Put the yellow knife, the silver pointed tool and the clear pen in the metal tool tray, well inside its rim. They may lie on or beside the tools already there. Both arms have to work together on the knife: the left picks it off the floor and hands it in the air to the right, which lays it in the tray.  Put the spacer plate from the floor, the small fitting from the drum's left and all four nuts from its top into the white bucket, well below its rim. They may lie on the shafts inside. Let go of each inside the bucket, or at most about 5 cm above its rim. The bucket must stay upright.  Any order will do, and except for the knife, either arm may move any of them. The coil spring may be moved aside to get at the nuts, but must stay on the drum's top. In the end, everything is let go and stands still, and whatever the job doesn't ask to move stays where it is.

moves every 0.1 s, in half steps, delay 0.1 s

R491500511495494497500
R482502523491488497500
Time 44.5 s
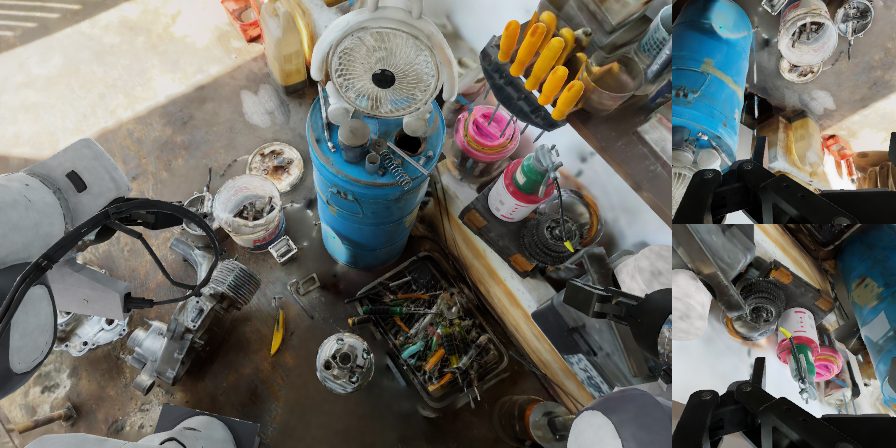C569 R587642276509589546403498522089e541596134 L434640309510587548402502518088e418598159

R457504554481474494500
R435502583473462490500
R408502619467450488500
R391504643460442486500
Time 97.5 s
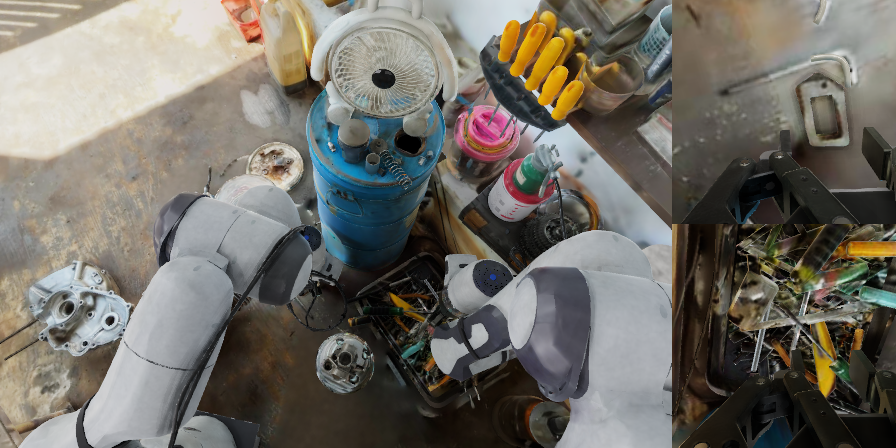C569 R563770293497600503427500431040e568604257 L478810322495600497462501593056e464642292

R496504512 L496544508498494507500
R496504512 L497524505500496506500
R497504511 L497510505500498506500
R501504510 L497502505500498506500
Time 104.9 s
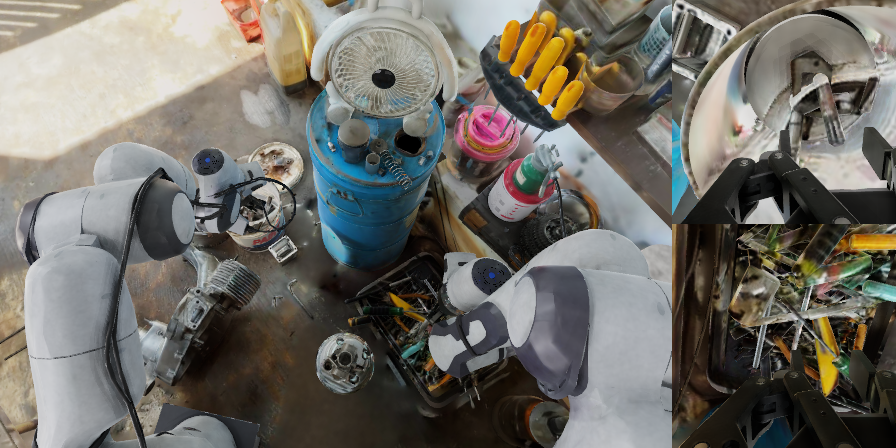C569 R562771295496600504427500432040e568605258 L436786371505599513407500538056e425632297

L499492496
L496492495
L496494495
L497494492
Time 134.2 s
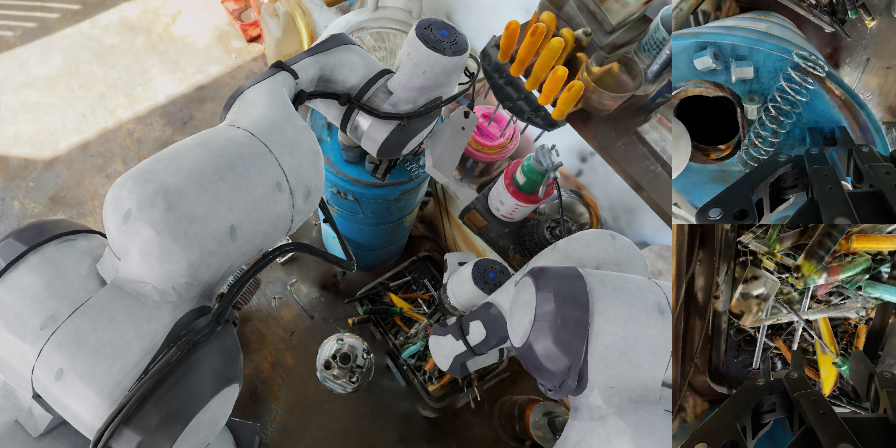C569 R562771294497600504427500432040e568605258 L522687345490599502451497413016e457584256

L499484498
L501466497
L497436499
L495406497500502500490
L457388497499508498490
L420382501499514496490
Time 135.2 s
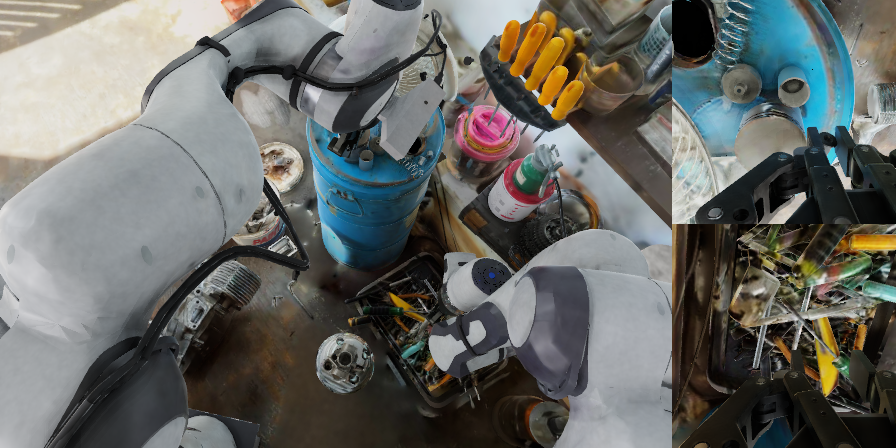C569 R562771294497600504427500432040e568605258 L497672350489599505443498418016e446577247

L344544494498524488490
L358566496498522488490
L377586503501522489490
L387598510501520491490
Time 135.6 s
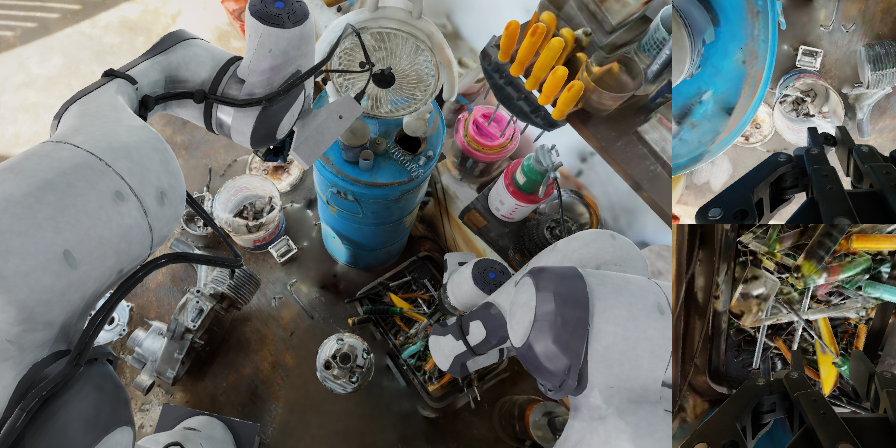C569 R562771294497600504427500432040e568605258 L469683351491599506434499425016e439574243

L401610520501518491490
L411622529502518493490
L423638542501516496490
L433650552501514497490
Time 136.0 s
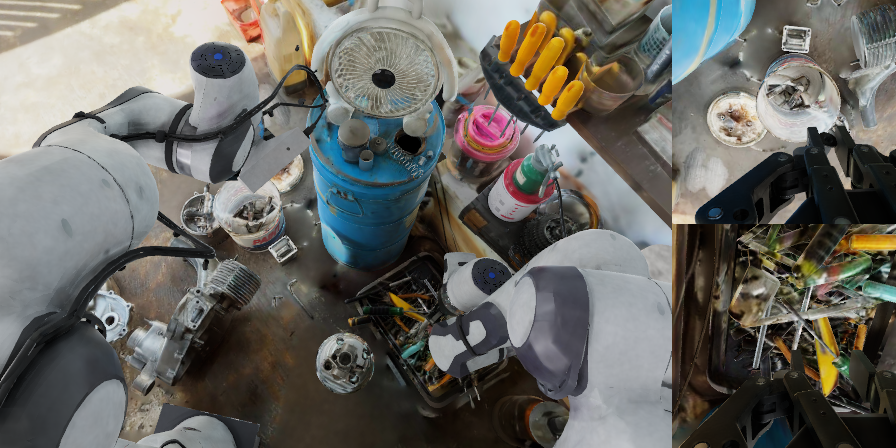C569 R562771295497600504427500432040e568605258 L453699351493599508428500430016e437576247

L444660561502512499490
L450666567502512499490
L457670573501510502490
L460670583501508502490
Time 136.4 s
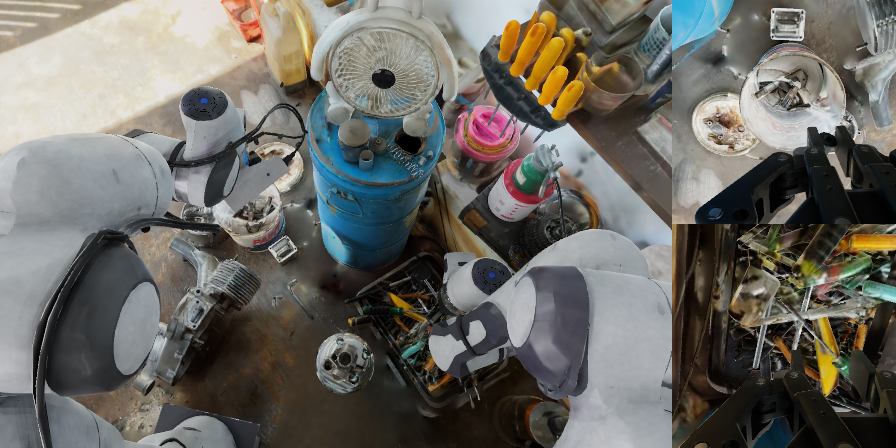C569 R562771295497600504427500432040e568605258 L443724355493599509425501434016e438584262

L467672591501508504490
L470674594503506503490
L477670590503506503490
L483666583503506503490
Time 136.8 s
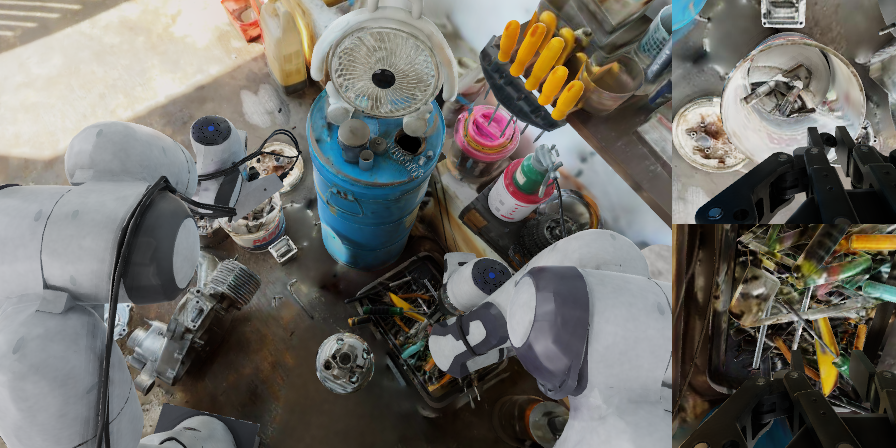C569 R562771295497600504427500432040e568605258 L438750361493599509423500436016e439600280

L490648571503506503490
L493632561
L495608550
L496588546
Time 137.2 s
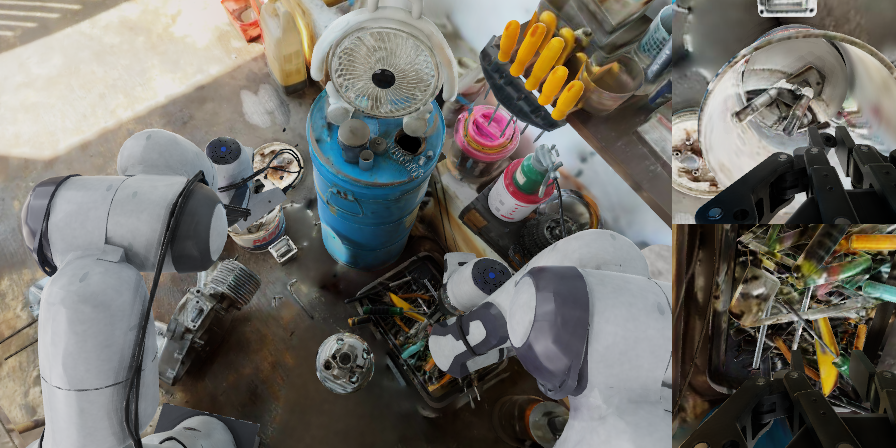C569 R562771295497600504427500432040e568605258 L436774365492599509422500438016e440618292

L495564542
L494546540
L495524537
L495510535
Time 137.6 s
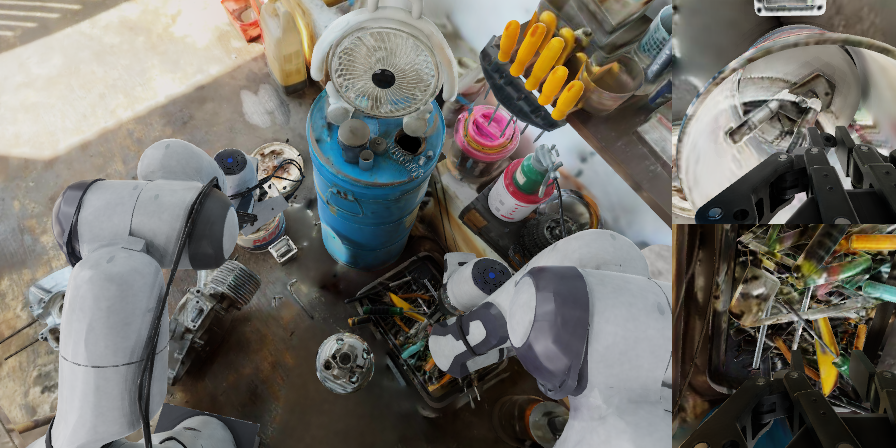C569 R562771295497600504427500432040e568605258 L436784366492599510421500439016e440628296

L497502535503500501518
L496498533503500501518
L495498529501500502518
L495500523501500502509
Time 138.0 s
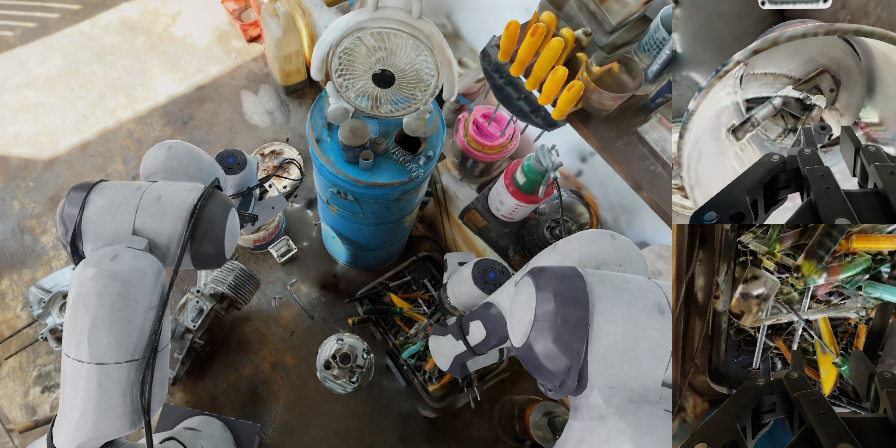C569 R562771295497600504427500432040e568605258 L436785369492599511421500438029e440630296

L497504511
L501506504
L504504499
L503500497
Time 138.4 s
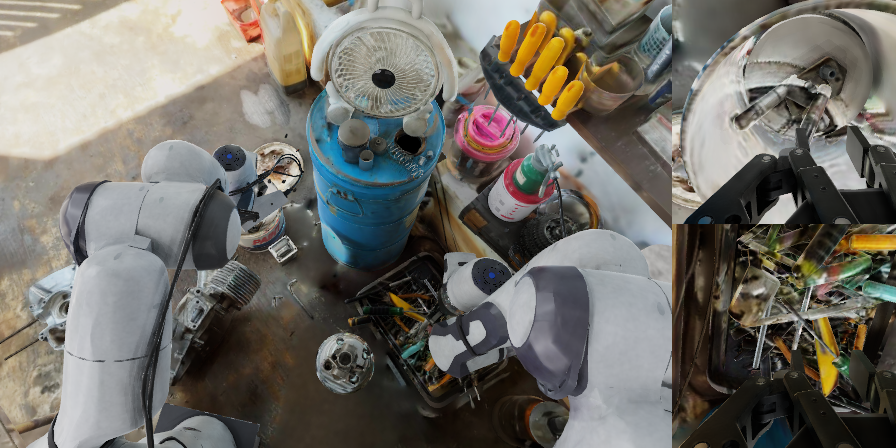C569 R562771295497600504427500432040e568605258 L435785371492599511421500438033e440631297

hold
L499496498
L497496499
L497496499
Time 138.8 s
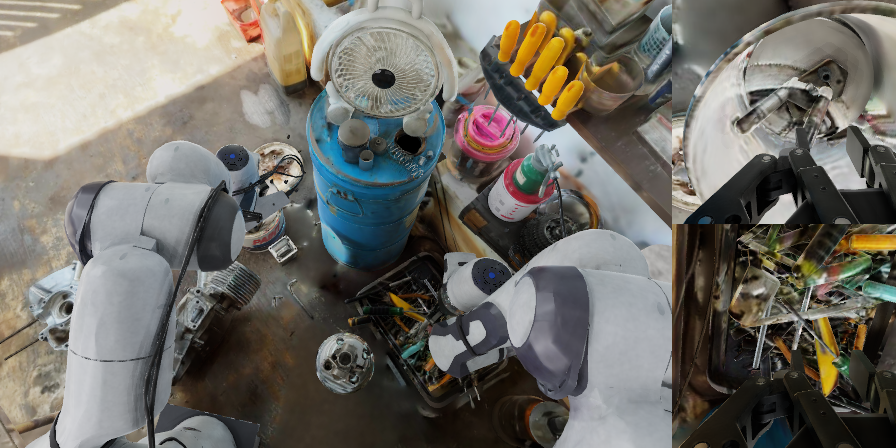C569 R562771295497600504427500432040e568605258 L436786371491599511421500439033e441632297

L499496498
L499496498
L501496497
L501496497
L501496497
L501496497
L501496497
L501496497
L501496497
L501496497
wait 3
L501500496
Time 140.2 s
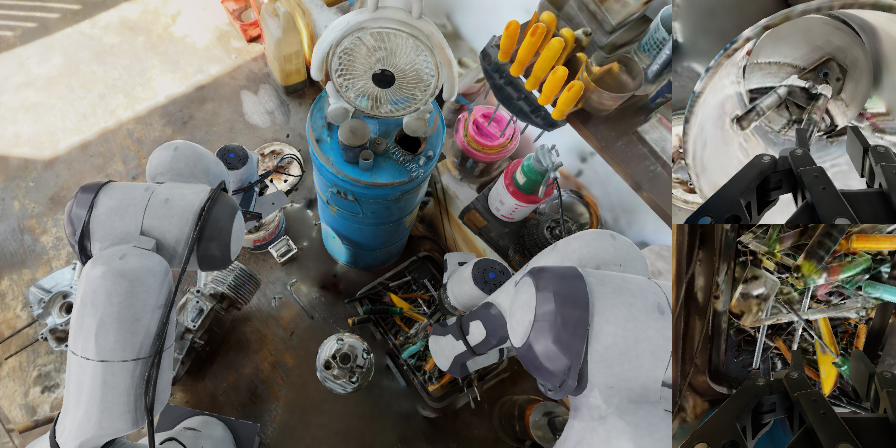C569 R562771295497600504427500432040e568605258 L436785371491599511421499439033e441631297

hold
hold
hold
hold
hold
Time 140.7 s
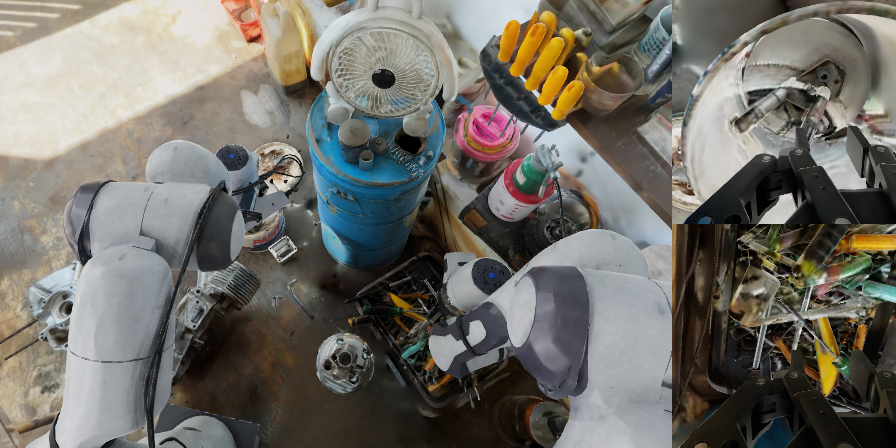C569 R562771295497600504427500432040e568605258 L436785371491599511421499439033e441630296

hold
L499480503
L498462501
L500420500
L503384495497502499500
L510342486496504495500
L520314477493508492500
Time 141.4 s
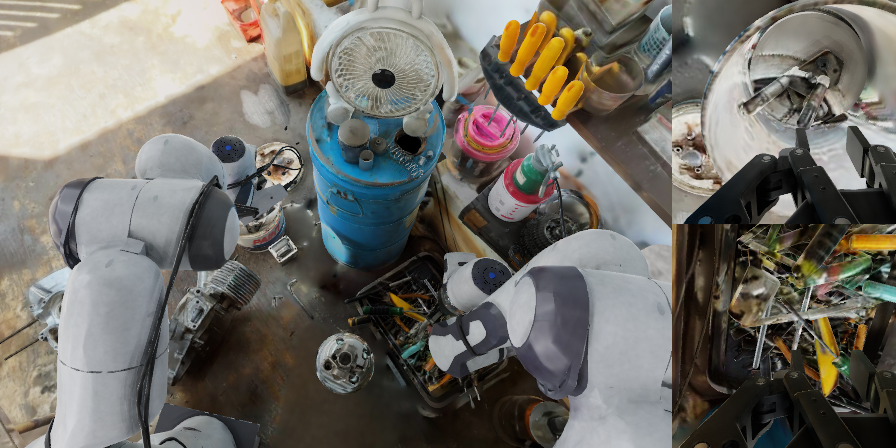C569 R562771295497600504427500432040e568605258 L436775372492599511422500438033e441623294

L529298467492512488500
L533296460491514486500
L539300458493514485500
L543306458494514487500
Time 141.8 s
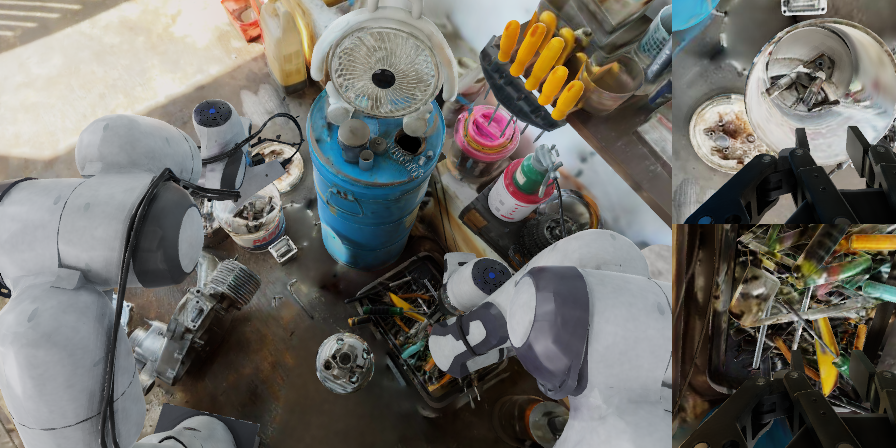C569 R562771295497600504427500432040e568605258 L441746370498600508420503441033e437602282

L551314462494512489500
L556318467496510489500
L565322472497508491500
L570326475497508492500
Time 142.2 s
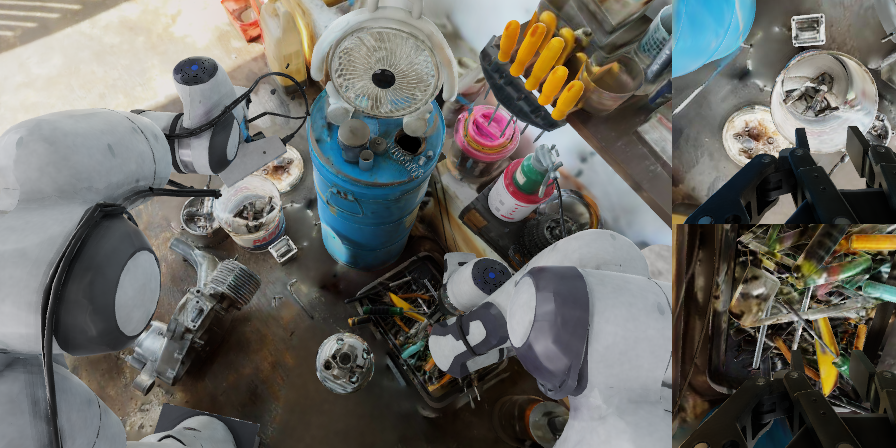C569 R562771295497600504427500432040e568605258 L449717364504600504417505444033e435585265

L580330480498506494500
L591334483
L610342489
L624348493500500500500
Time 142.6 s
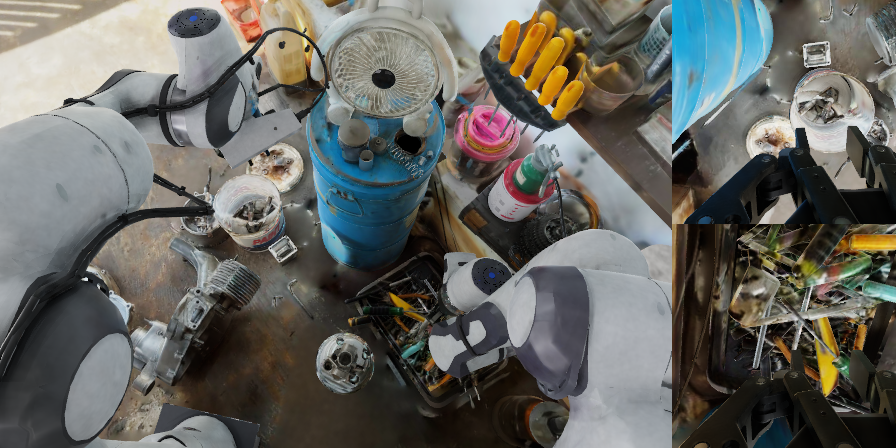C569 R562771295497600504427500432040e568605258 L461690358507600502415506447033e436577250

L641364494501498502500
L652378496501498504500
L663402497502498506500
L668420499503498509500
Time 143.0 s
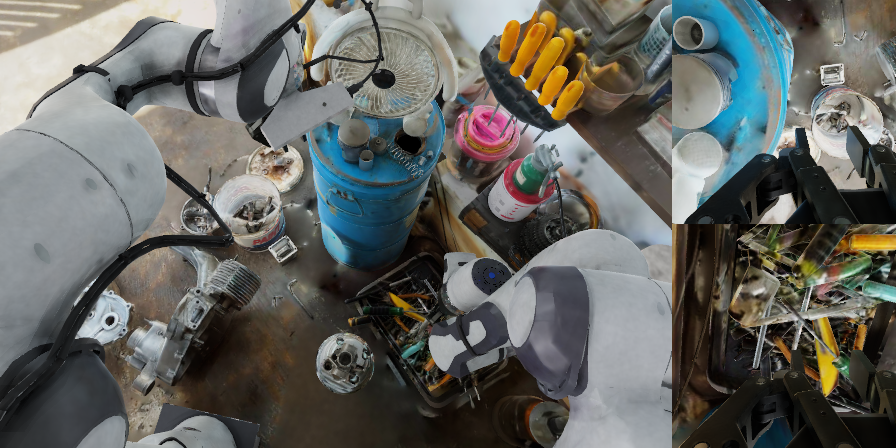C569 R562771295497600504427500432040e568605258 L483669352507600501415506447033e439574242

L673448502504498513500
L679472506506498513500
L677506513506498511500
L671532520504498511500
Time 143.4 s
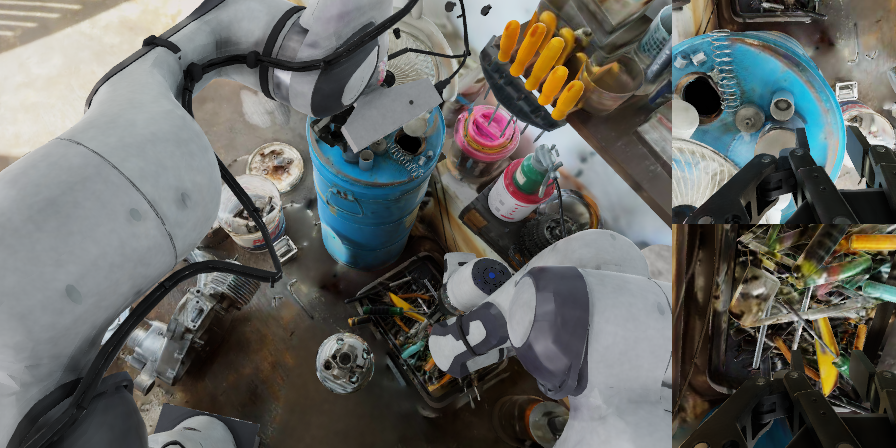C569 R562771295497600504427500432040e568605258 L510659344502600502415503447033e445575243

L643560526503500509500
L621576534503500508500
L579584541502498506500
L547584548506498504500
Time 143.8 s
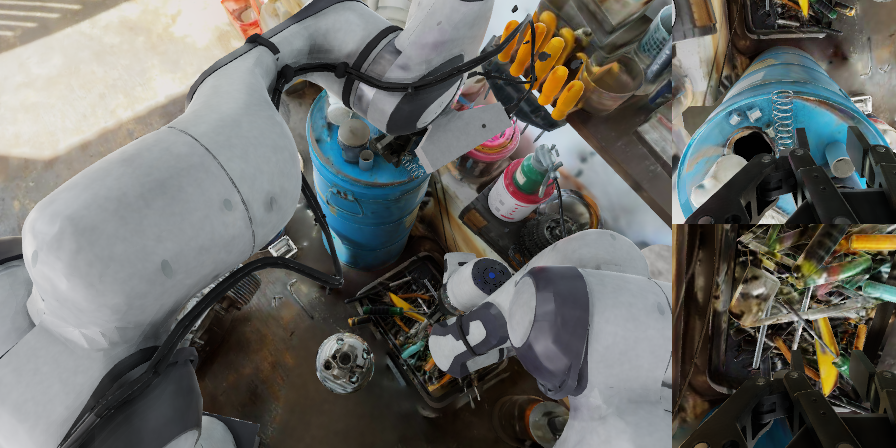C569 R562771295497600504427500432040e568605258 L531668340498600501415499448033e453580251

L528568552507498502500
L518554549508498499500
L514532544508498499500
L511518541509498501500
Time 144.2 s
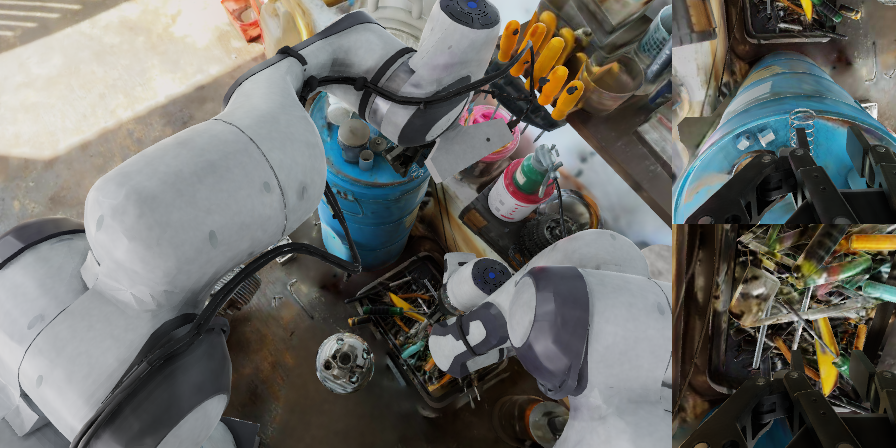C569 R562771295497600504427500432040e568605258 L533676341497600500415498448033e456583256

L511510539509498501500
L511508539509498501500
L511508539509498501500
L511508539509498501500
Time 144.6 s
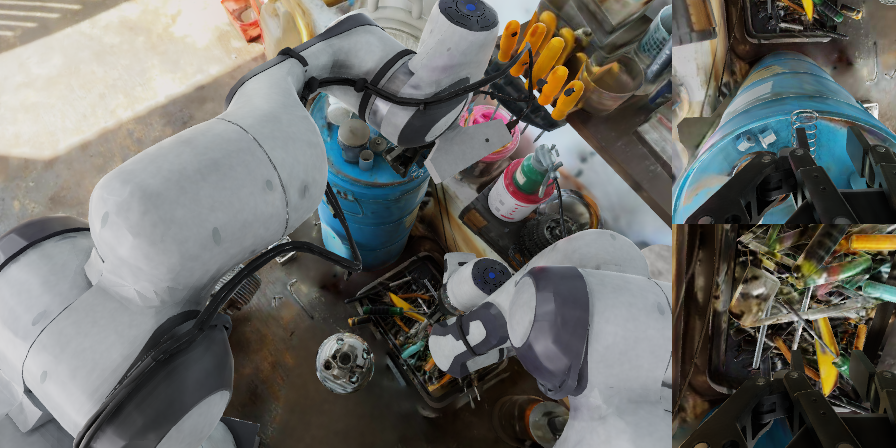C569 R562771295497600504427500432040e568605258 L533677342497600500415498448033e456584256

L513508532508498499500
L512508523
L511506513
L506502506
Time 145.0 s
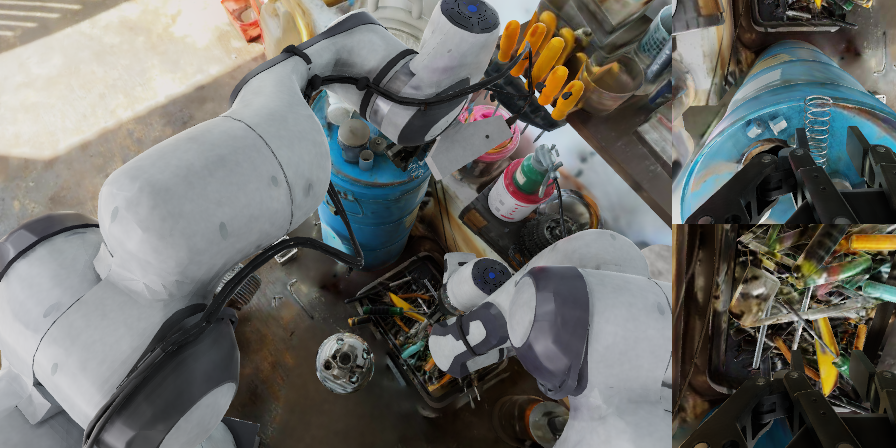C569 R562771295497600504427500432040e568605258 L534678346497600504415500447033e457585257

hold
hold
L495496497
L495498497
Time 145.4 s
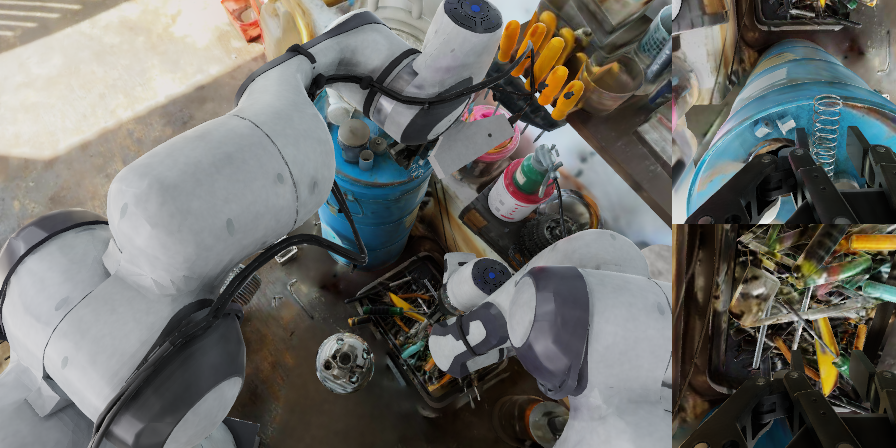C569 R562771295497600504427500432040e568605258 L535679347497600504415500447033e457586258

L494498496
L496498495
L496498495
L496498495
L496498495
L496498495
L496508495
L494516494
L494518494
L497520497
L497520499
L499520503
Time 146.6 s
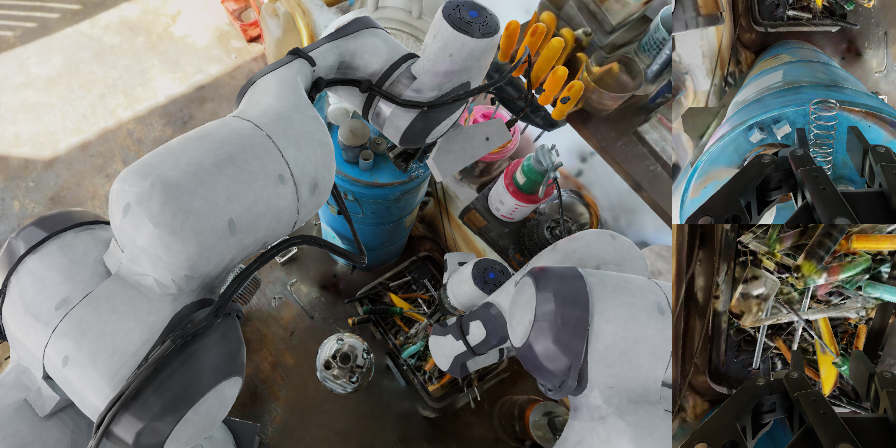C569 R562771295497600504427500432040e568605258 L534680346497600504415499447033e457586258

L499520503
L499520504
L501518504
L501518504
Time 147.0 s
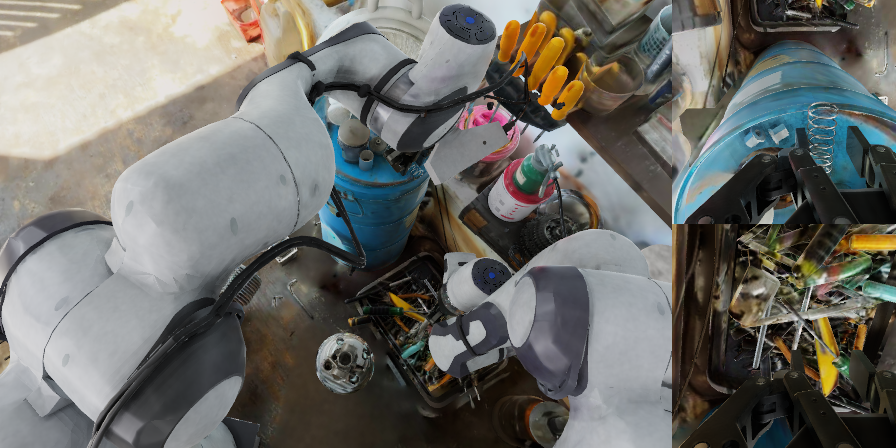C569 R562771295497600504427500432040e568605258 L534682346497600504415499447033e457586258

L502514506
L502512506
L504510505
L504510505
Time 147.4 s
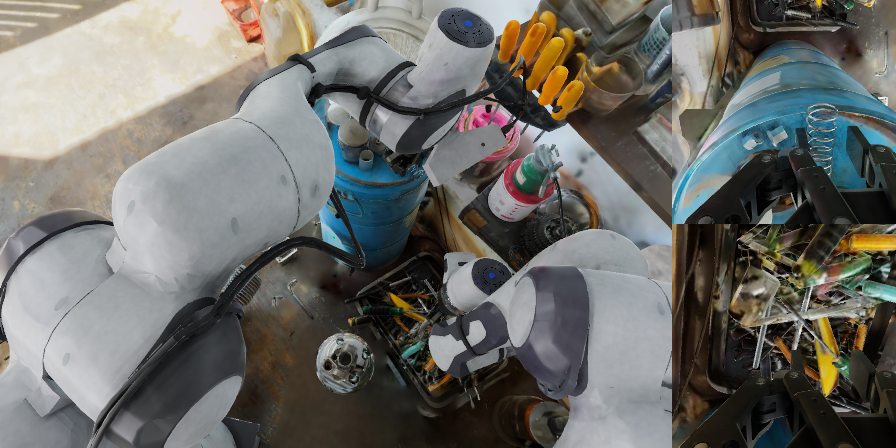C569 R562771295497600504427500432040e568605258 L534683346497600504415499447033e457586258

L504510505500500500466
L504510505500500500466
L504508505500500500467
L504508505500500500480
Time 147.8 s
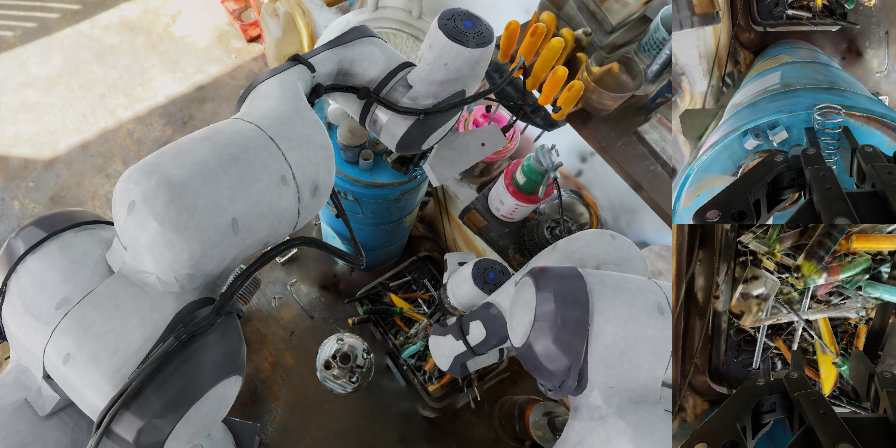C569 R562771295497600504427500432040e568605258 L534683346497600504415499447020e457586258

L503508503500500500480
L503508503500500500480
L503508503
L503508501
L503508501
L503508501
L503508501
L503508501
L503508501
L503508501
L503508501
L502508499
L502508499
L502508499
L502508499
L502508499
L502508499
L502508499
L502506499
L501496497
L501486497
L495478491497508499490
L489470485497516499490
L475468477496530499490
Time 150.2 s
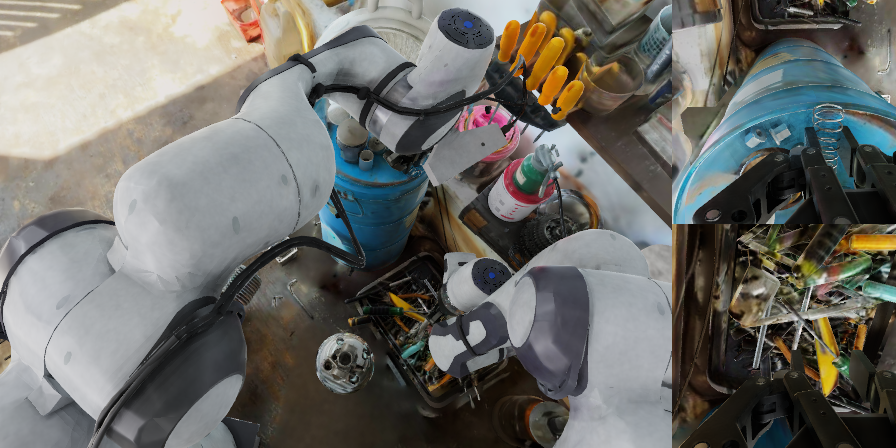C569 R562771295497600504427500432040e568605258 L534683346497600505415500448020e457586258

L462466466495542497490
L451466459493546498490
L449466454492544496490
L455464454494536494490
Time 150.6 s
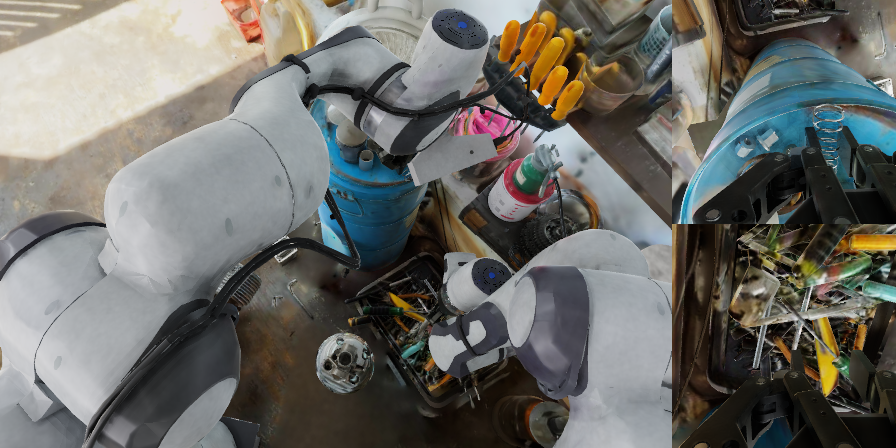C569 R562771295497600504427500432040e568605258 L530683345496600503405497468019e456584257

L462470456494532494490
L468474460496526493490
L475476464496522493490
L481480468496514493490
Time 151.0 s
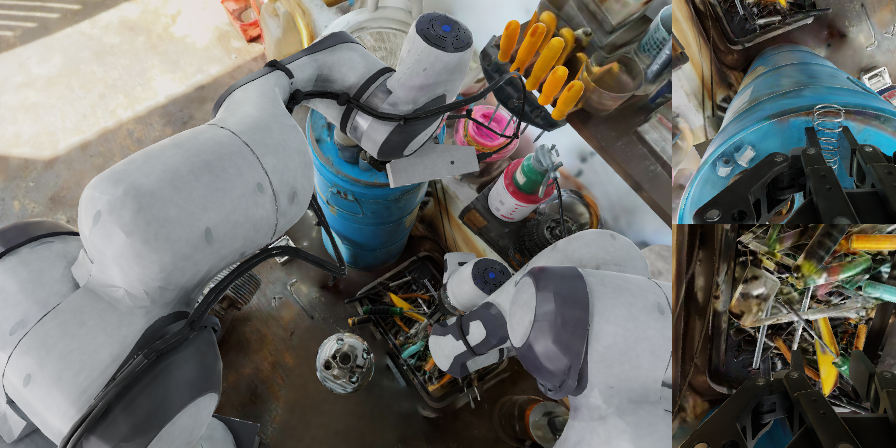C569 R562771295497600504427500432040e568605258 L526683343496600503402497480019e454582255

L484486470496508493490
L486490471496506493490
L488496470496504493490
L488494470496504493490
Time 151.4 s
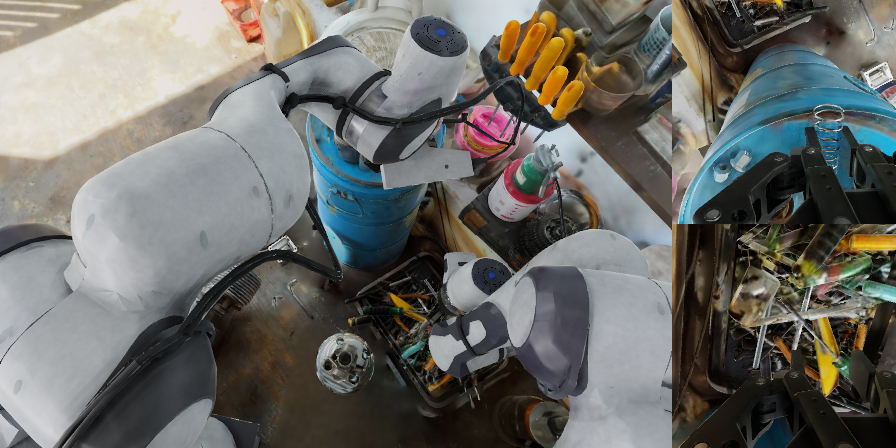C569 R562771295497600504427500432040e568605258 L526683342497600503401497483019e453582254

L488494470494502494490
L488494470494502494514
L488494470494502494513
L488494470494502494513
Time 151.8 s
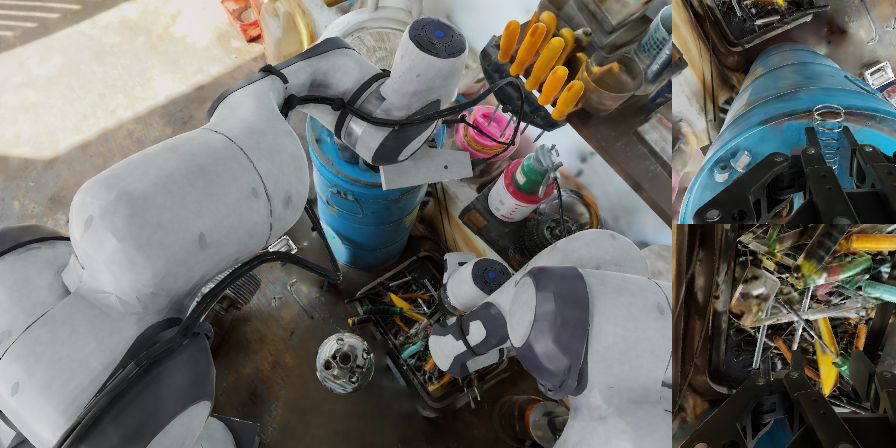C569 R562771295497600504427500432040e568605258 L525683342497600504401498483023e453581253

L489492472494502494506
L490482482496502495500
L494480483
L498482486
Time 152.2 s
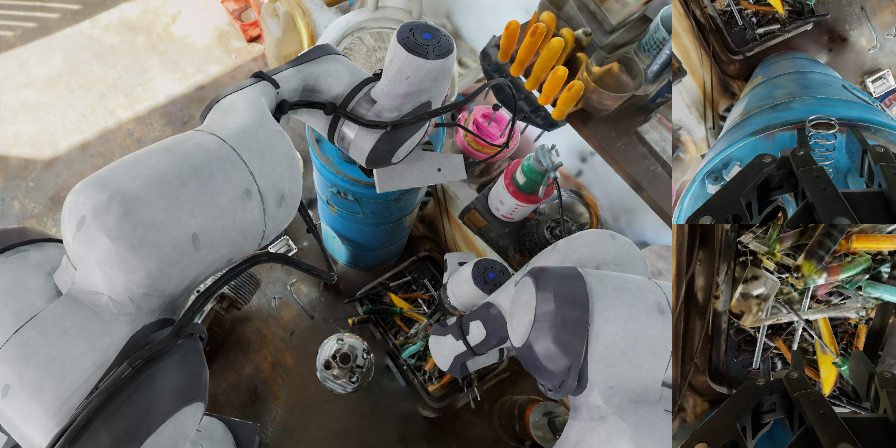C569 R562771295497600504427500432040e568605258 L524684340499600501401500484032e451581253

L499488492
L498494501
L497498505
L498502507
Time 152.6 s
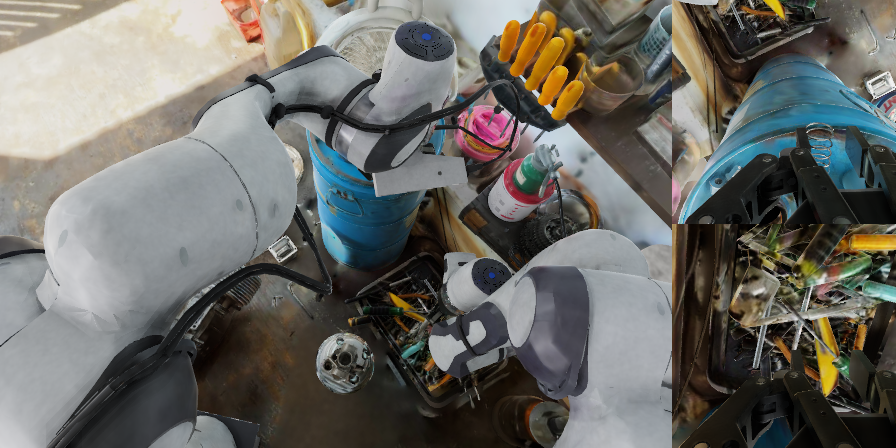C569 R562771295497600504427500432040e568605258 L524682338500600501401500484032e450579250

L500502506
L500502506
L502502506
L504502505
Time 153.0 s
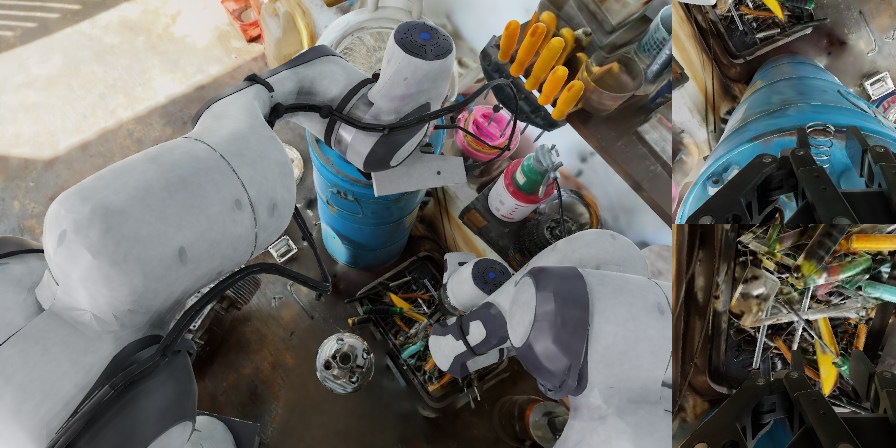C569 R562771295497600504427500432040e568605258 L523682338500600501401500484032e450579250

L504500507
L504500507
L506502506
L506504504
L505504503
L504504501
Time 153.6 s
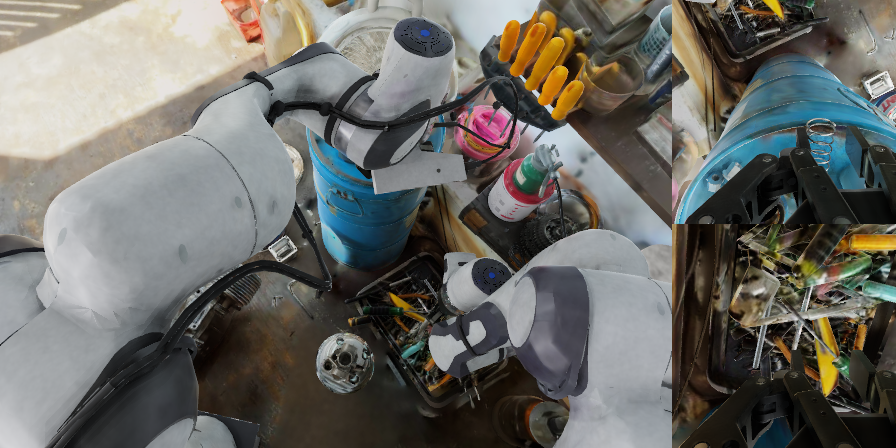C569 R562771295497600504427500432040e568605258 L524682339500600501401500484032e451579251

hold
hold
hold
hold
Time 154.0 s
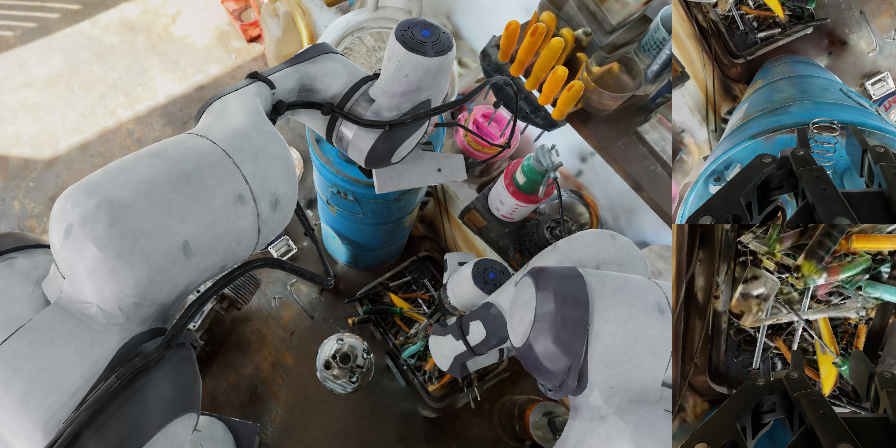C569 R562771295497600504427500432040e568605258 L524683339500600500401500484032e451580251

hold
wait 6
L497482499
L497466499
L499444503502510499500
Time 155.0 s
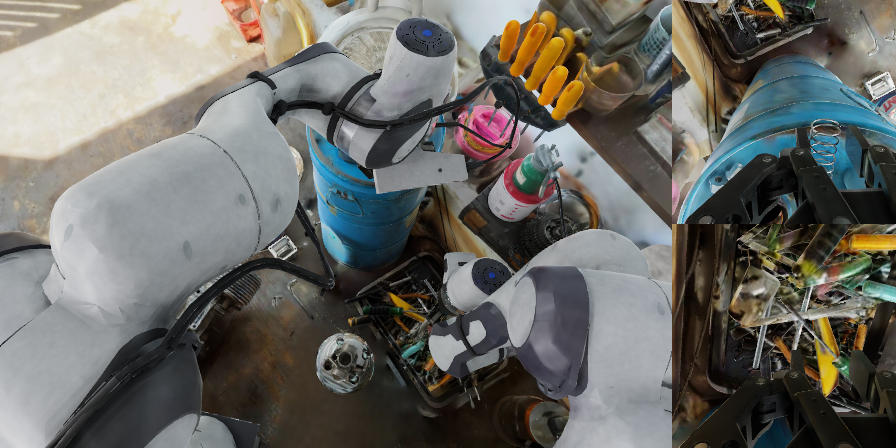C569 R562771295497600504427500432040e568605258 L524682339500600500401500484032e451580251

L501426504501520497500
L505430509501536496500
L511438513500546494500
L518458522499554492495
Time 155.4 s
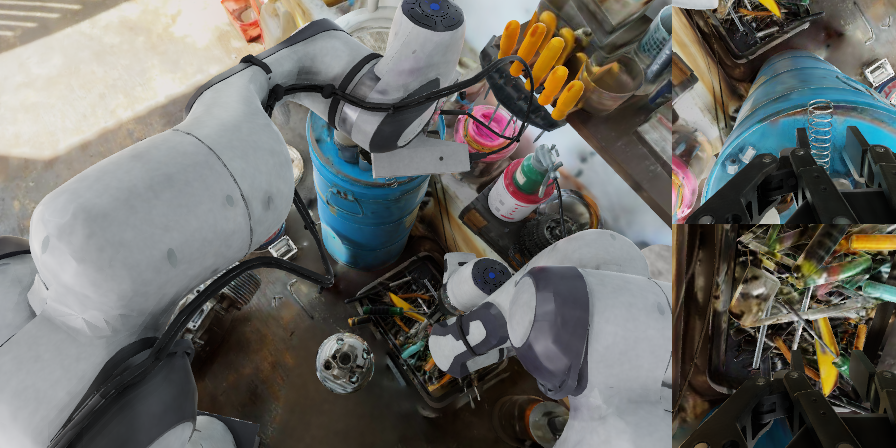C569 R562771295497600504427500432040e568605258 L525673341500600501400500496032e451579250

L521474527500556494495
L526492534501556496495
L532508540501556497500
L535530543503558501500
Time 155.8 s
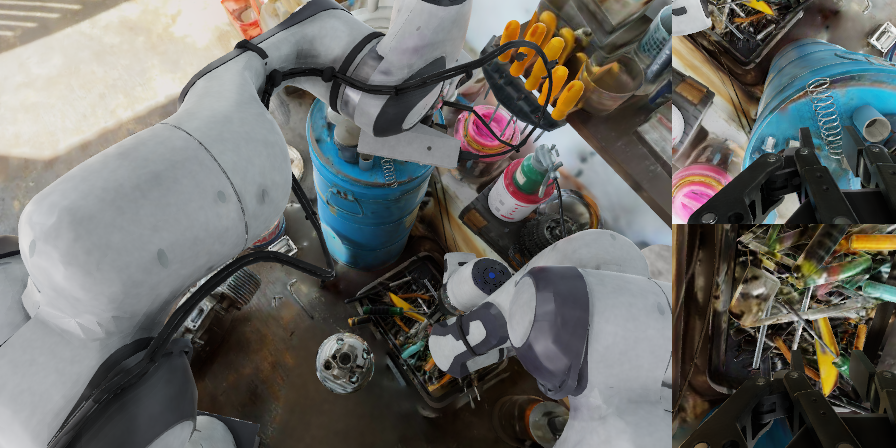C569 R562771295497600504427500432040e568605258 L527668344502600503403501526027e451580251

L537546547503558503500
L529558543503550503500
L523564537503542503500
L516556530504528501500
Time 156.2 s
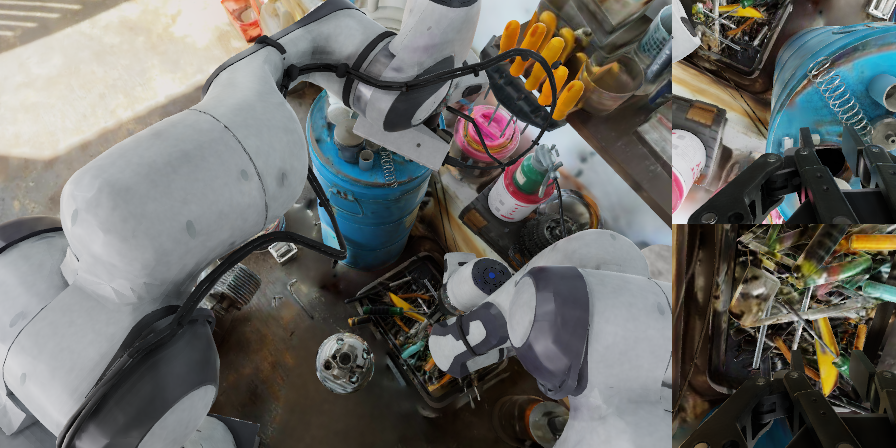C569 R562771295497600504427500432040e568605258 L531673348501600502414500551027e453583257

L513544525506516498500
L509526520506508498500
L506510517506506498500
L505504515506504498500
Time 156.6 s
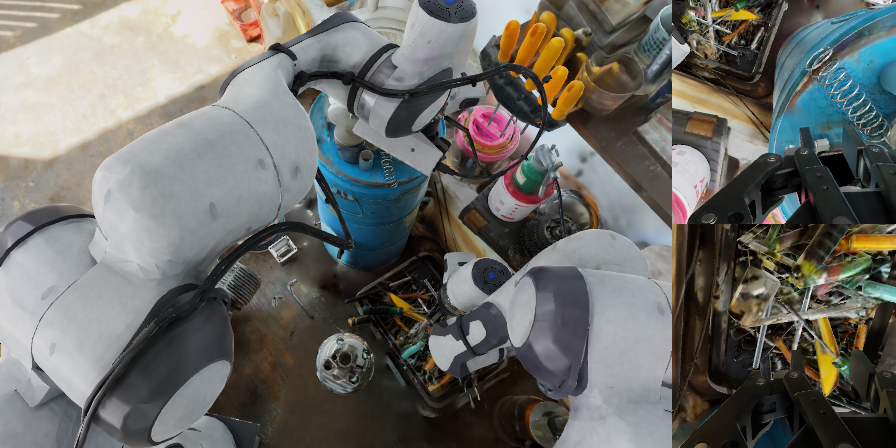C569 R562771295497600504427500432040e568605258 L532680349501600501418500558027e455586260

L505502515506504498500
L505502515506502498500
L505502515506502498500
L502504512
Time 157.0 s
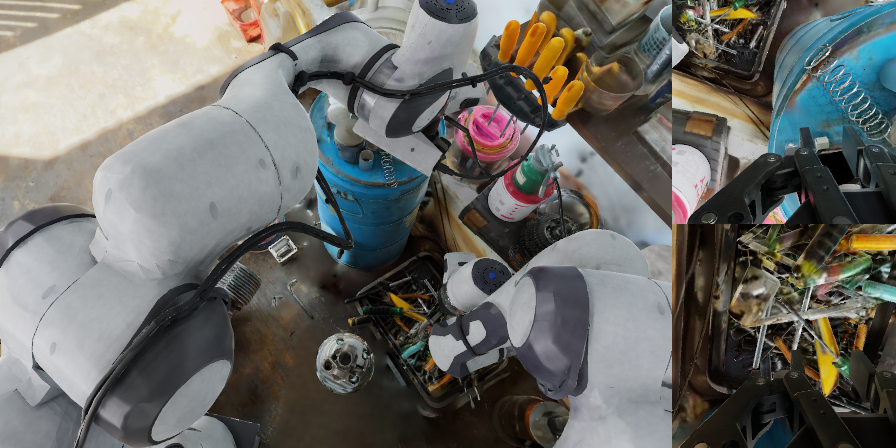C569 R562771295497600504427500432040e568605258 L532680350501600502419500559027e455586260

L501504508
L499506504
L501504502
hold
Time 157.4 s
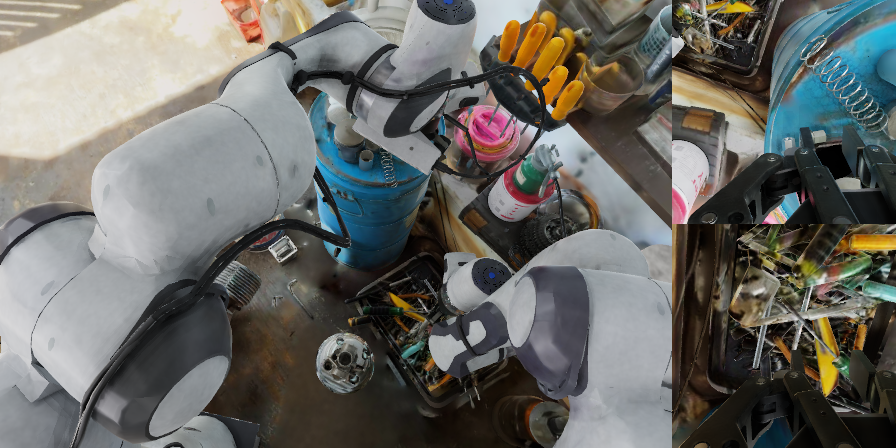C569 R562771295497600504427500432040e568605258 L533680351502600503419500559027e454586261

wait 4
L501504497
L503508495502498499500
L504514492502496499500
L505522490
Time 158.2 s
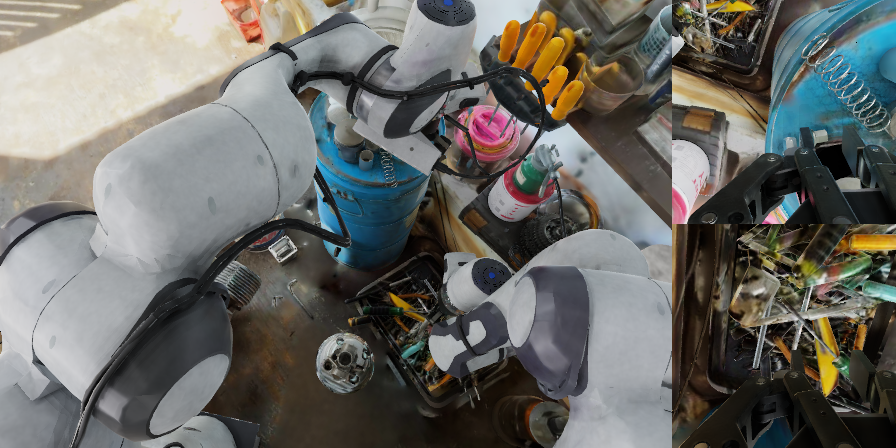C569 R562771295497600504427500432040e568605258 L533681351502600504419500559027e454586261

L503528491
L502532493
L500526494
L501524496
